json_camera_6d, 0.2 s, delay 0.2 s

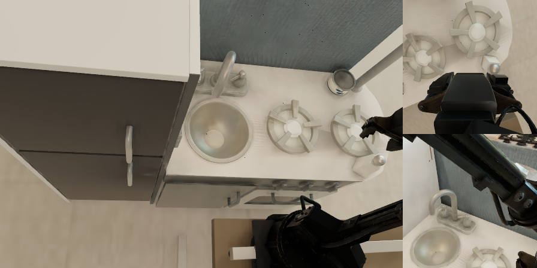R 366 8 684, -17 31 94, 90 44 2, 56. Camera 701, 19 -35 -92
{"arm": {"position": [0.366, 0.008, 0.684], "rotation": [0.404, -0.847, 0.346, 0.900, 0.436, 0.017], "gripper": 0.056}}

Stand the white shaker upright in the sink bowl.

{"arm": {"position": [0.391, 0.036, 0.703], "rotation": [0.511, -0.811, 0.285, 0.850, 0.526, -0.026], "gripper": 0.056}}
